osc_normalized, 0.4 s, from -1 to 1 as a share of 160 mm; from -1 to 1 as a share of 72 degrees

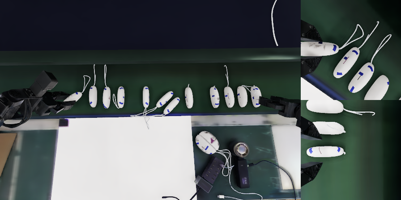R 301 -498 70, 42 0 -91, 0 -100 0, 46. L 316 349 48, 25 -28 -93, -76 -65 -1, 30. Camera 165 19 752, 20 -3 -98, -2 -100 2

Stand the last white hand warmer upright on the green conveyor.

[0.000, 0.000, 0.000, 0.000, 0.000, 0.000, 0.09, 0.035, -0.045, -0.131, 0.000, 0.000, 0.000, 0.59]
